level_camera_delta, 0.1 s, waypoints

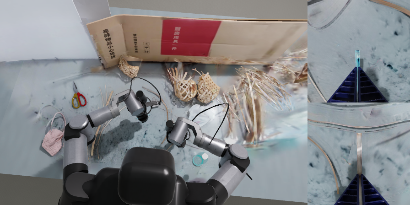R 138 1264 245, 6 100 6, 72 0 -70, 6. L -39 1252 400, 23 97 7, 32 -1 -95, 5. Camera 1324, 1 93 36, 100 -1 0

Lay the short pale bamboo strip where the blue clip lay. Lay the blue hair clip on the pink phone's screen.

R500500500501499500494 L442495486497473503495
